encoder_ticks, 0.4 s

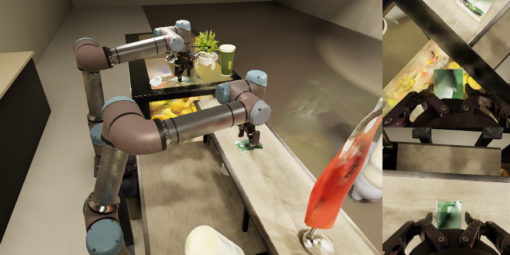R joints 98 -70 68 -88 -90 9, 611 -83 319, 0 0 -100, 0 100 0, 88. L joints 97 -87 81 -85 -91 -122, 496 502 373, 1 0 -100, -77 -64 -1, 87. Camera 131 -857 1019, 24 78 -58, 96 -28 1
3164,1252,2823,1052,1026,2146,88,3156,1058,2969,1081,1017,661,87

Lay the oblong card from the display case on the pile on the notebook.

3164,1252,2823,1052,1026,2146,88,3164,1053,2975,1077,1014,663,88
